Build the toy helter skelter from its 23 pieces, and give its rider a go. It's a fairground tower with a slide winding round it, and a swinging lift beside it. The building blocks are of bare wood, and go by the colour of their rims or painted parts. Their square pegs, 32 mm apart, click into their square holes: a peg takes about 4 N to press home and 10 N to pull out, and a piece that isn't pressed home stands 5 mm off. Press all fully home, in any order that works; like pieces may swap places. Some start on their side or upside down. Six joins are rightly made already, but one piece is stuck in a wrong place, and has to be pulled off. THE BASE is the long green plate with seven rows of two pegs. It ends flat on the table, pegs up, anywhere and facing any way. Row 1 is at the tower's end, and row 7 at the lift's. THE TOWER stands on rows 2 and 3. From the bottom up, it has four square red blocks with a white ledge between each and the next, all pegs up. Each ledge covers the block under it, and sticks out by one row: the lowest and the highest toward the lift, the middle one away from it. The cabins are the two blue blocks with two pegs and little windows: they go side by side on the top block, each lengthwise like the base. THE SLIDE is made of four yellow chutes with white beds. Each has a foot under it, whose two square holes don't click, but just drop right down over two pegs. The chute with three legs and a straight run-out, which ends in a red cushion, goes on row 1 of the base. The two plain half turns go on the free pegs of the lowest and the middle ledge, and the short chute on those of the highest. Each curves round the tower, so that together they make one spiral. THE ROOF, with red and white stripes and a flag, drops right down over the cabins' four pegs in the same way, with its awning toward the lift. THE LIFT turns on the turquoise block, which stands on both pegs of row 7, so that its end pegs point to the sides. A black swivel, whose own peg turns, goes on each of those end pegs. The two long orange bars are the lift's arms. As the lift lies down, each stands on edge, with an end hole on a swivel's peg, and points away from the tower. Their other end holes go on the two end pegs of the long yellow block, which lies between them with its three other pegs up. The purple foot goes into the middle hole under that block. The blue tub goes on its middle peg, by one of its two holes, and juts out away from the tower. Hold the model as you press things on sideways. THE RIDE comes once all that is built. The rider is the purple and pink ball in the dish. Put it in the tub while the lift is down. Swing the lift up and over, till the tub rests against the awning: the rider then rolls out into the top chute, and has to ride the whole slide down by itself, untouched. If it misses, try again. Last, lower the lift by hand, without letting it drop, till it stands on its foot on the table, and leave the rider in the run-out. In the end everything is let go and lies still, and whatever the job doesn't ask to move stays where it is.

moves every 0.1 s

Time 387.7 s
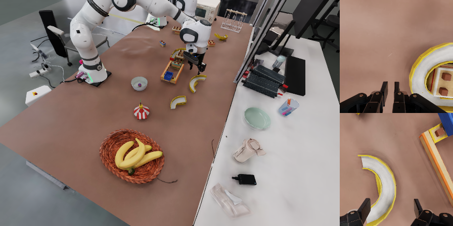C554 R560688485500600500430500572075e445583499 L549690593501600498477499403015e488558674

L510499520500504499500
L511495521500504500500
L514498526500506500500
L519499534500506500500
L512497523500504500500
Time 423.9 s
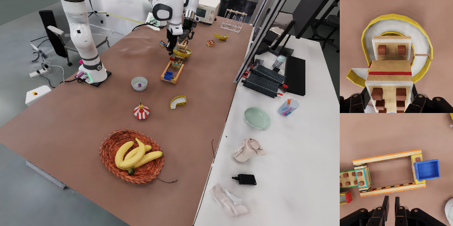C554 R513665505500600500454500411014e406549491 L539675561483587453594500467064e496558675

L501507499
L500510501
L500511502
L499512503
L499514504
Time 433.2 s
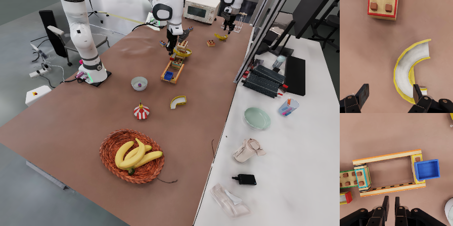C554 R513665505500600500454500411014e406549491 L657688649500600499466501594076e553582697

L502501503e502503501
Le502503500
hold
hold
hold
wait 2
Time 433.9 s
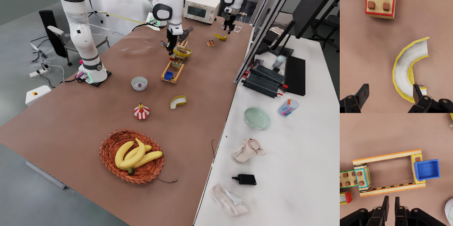C554 R513665505500600500454500411014e406549491 L657689650500600500467500595076e554583697

hold
hold
L499512500500500500460
L498522500500501500460
L498526499500501499460
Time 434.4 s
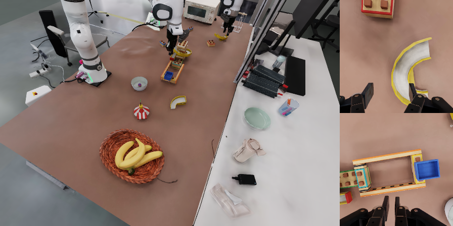C554 R513665505500600500454500411014e406549491 L657694650499600500468500595057e555585697

L499513499500500499460
L500506500500500500469
L500507500500500500479
L500512500500500500489
L501511500
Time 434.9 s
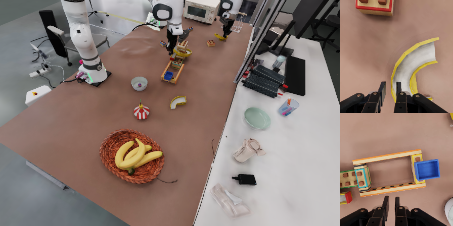C554 R513665505500600500454500411014e406549491 L656700650499600500468500595021e556587696

L501507501
L501506501
L501507500
L501508500
L501505500
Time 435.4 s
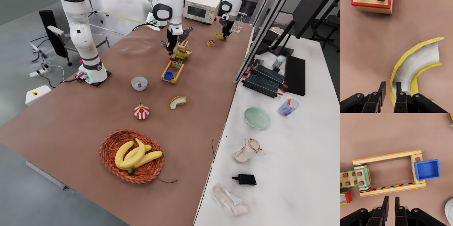C554 R513665505500600500454500411014e406549491 L656704650499600500468500595021e557589696

hold
hold
hold
hold
hold
L500500500500500500479
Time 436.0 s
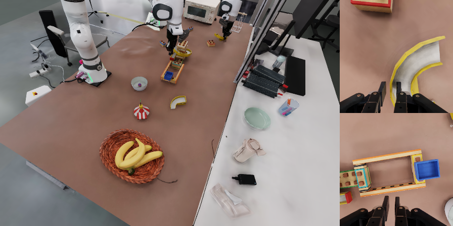C554 R513665505500600500454500411014e406549491 L657704650500600500468500595020e557589696

L500499500500500500479
L500499500500500500482
L499499500500500500492
hold
hold
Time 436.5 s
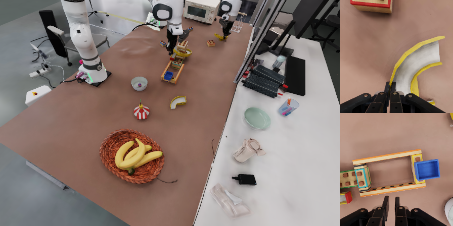C554 R513665505500600500454500411014e406549491 L656703650500600500468500595004e556588696

hold
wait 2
L500476500500497500496
L500452500500494500496
L498436501501488500496
L497440501501482501496
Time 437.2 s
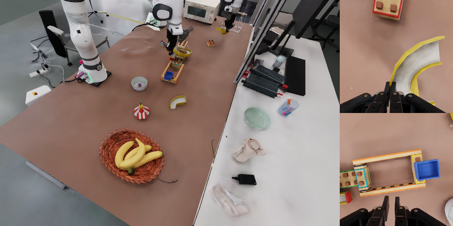C554 R513665505500600500454500411014e406549491 L657683650501600500455500589004e551580697

L496449498500481501496
L495447497500482501496
L481451490500482500496
L468460483500481500496
L463482480500484500496
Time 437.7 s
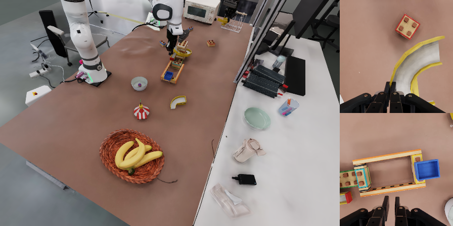C554 R513665505500600500454500411014e406549491 L648659644500600500427500568004e542569696

L467494483501487500496
L471501484500488500496
L481500489500493500496
L480498490500493500496
L476500488500489500496
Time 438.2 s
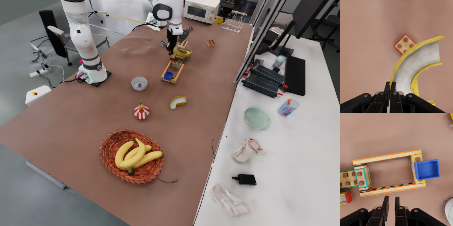C554 R513665505500600500454500411014e406549491 L635658637500600500415500553004e534562696

L467501481500488500496
L477500487500493499496
L481500491500492500496
L477501488500489500496
L467500480500489500496
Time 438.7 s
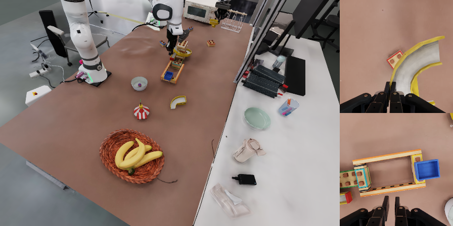C554 R513665505500600500454500411014e406549491 L623659630499600499407500538004e528558695

L477499487500493499496
L481500491501492500496
L477501488501489500496
L467500480501489500496
L477499487500493499496
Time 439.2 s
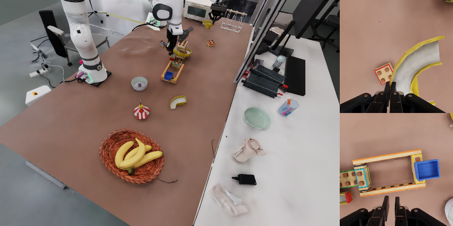C554 R513665505500600500454500411014e406549491 L607658620500600500402500519004e520555694

L482500491500492499496
L477501488500489500496
L467500480500489500496
L478499486500493499496
L481500490500493499496
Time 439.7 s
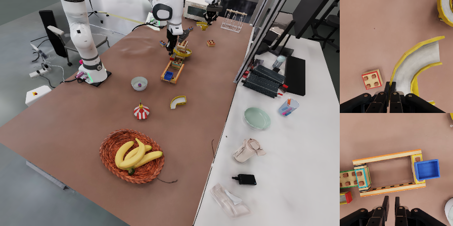C554 R513665505500600500454500411014e406549491 L596658613500600499400500502004e515553695

L477501488500489500496
L467500480500488500496
L478499487500493500496
L481500489500493500496
L477500487500489500496
